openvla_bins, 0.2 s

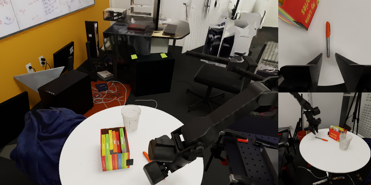R 88 274 653, -25 58 77, 84 -26 47, 35. Camera 650, 4 -82 -57

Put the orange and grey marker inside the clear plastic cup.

128 141 139 129 128 124 108
